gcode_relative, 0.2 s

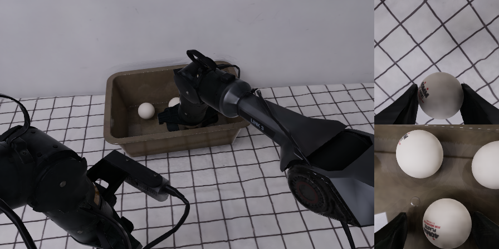R 516 19 21, 39 8 -92, 20 -98 0, 60. L 218 145 95, 13 -5 -99, -55 -83 -3, 39. Camera 19 16 544, 69 1 -73, -2 -100 -4

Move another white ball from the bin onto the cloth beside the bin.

T1 G91 G1 X0.1 Y0.3 Z-0.3 A-0.1 B0.0 C-0.2 S51.7
T2 G91 G1 X-7.2 Y2.0 Z-29.3 A0.0 B0.5 C-1.9 S33.6
